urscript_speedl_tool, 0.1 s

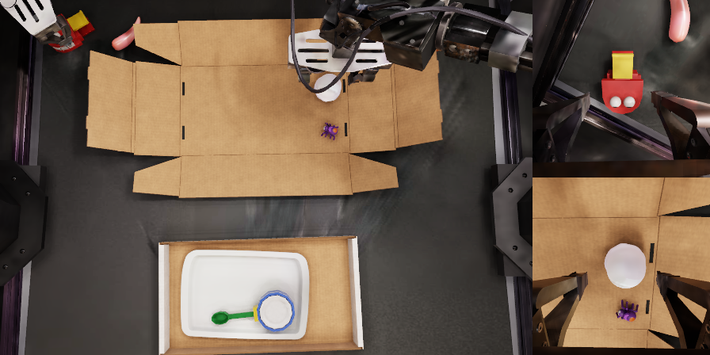R 105 662 241, -2 100 1, 100 2 1, 64. L -359 664 343, 1 100 1, 54 1 -84, 68. Camera 717, 0 99 12, 100 0 0

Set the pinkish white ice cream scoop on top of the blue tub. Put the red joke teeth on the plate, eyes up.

speedl(in_tool([0.001, 0.003, 0.036, 0.00, 0.00, 0.00]), a=5) # right
rq_move(15) # right
speedl(in_tool([0.000, 0.001, 0.035, 0.00, 0.00, 0.00]), a=5) # left
rq_move(0) # left
